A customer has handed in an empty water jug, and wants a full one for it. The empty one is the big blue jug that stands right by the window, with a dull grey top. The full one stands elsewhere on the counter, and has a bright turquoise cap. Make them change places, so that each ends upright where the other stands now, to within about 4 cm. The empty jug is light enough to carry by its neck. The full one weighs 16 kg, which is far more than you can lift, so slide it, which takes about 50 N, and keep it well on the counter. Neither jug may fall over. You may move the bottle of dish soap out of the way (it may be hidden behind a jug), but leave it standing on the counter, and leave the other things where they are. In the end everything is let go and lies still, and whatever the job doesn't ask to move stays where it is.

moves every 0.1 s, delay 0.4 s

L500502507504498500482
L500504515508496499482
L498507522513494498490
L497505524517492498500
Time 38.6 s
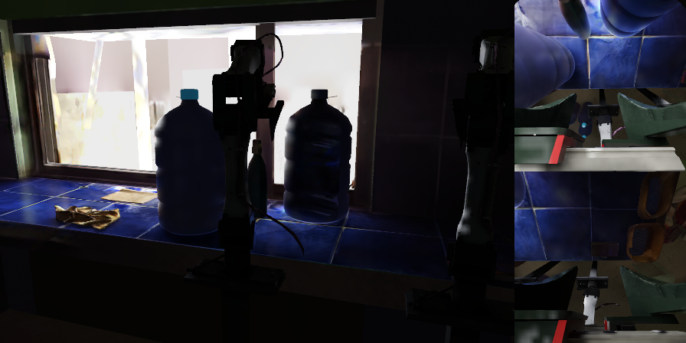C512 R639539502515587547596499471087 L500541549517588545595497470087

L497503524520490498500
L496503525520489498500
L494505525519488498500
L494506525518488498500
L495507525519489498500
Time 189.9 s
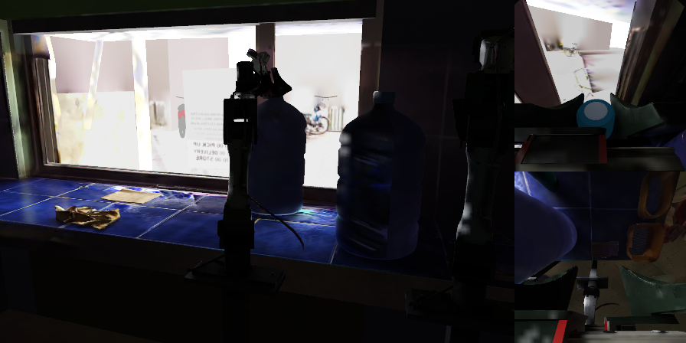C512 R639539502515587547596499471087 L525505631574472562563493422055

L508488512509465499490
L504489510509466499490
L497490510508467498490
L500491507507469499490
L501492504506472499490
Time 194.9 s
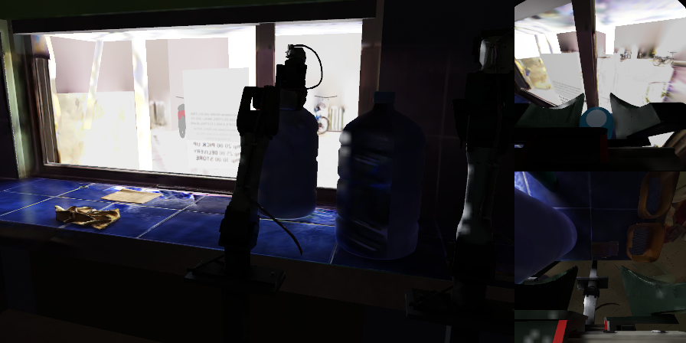C512 R639539502515587547596499471087 L524500625486465593599500515053

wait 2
L503501499500506500514
L505502498500510500513
L508505497500518499511
L509509494499523499500
L508509495499526498500
L509508495499527498500
L510508495499528499500
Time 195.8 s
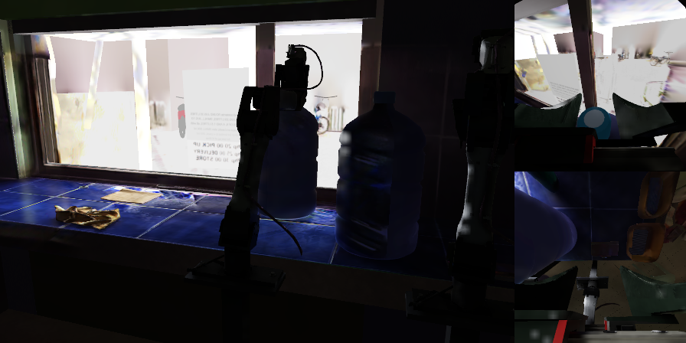C512 R639539502515587547596499471087 L525500625491465593599501510065

L511509493499529499500
L511509492498529499500
L510511492497529499500
L510512491497529500500
L510513491496529500500
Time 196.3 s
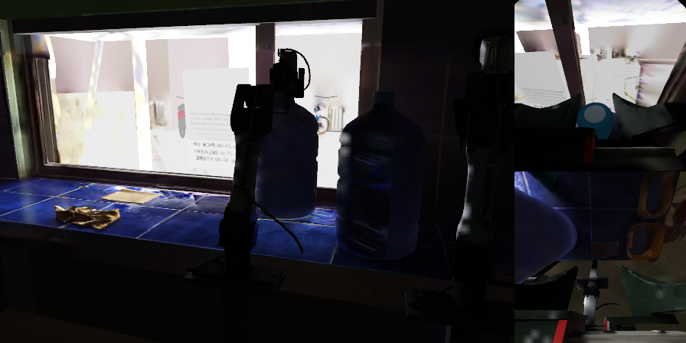C512 R639539502515587547596499471087 L528503624517465592598500482065

L512516492495529500500
L512517494494529500500
L511518497494529501500
L510518498494529501500
L508516497494525501500
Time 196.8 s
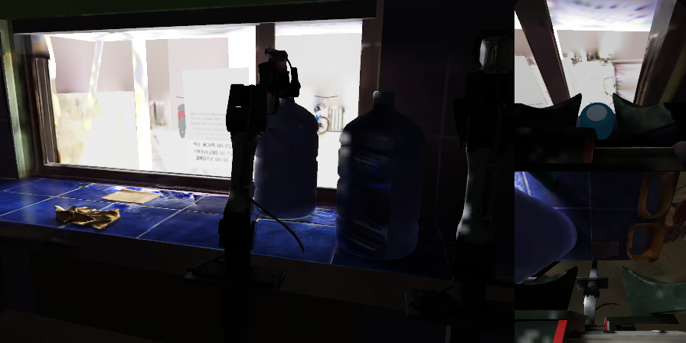C512 R639539502515587547596499471087 L530502622545462581587501451065

L507515496493522501500
L504514498493515500500
L501513500494510500500
L500513502494506500500
L501512503494504500500
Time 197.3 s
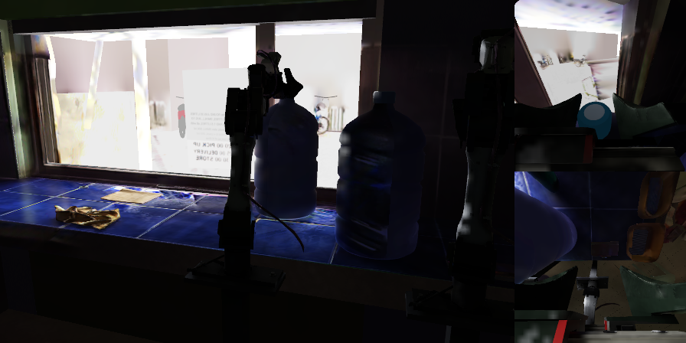C512 R639539502515587547596499471087 L533503620569462562567501426065

L502511505495503500500
L503511506495503500500
L503510507495503500500
L503509509495502500500
L502510508494502500500
